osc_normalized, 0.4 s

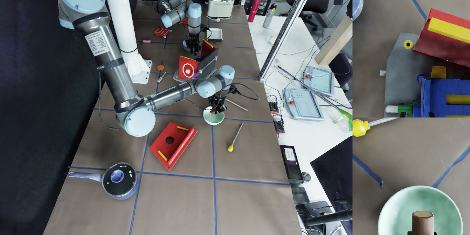R 600 -416 99, -1 -1 -100, 66 -75 0, 26. L 454 32 176, 6 3 -100, 82 -57 3, 31. Camera 404 -1125 1024, -3 57 -82, 100 7 1

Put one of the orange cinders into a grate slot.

[0.000, 0.000, 0.000, 0.000, 0.000, 0.000, 1.00, -0.049, 0.140, 0.001, -0.030, 0.023, 0.038, 0.42]
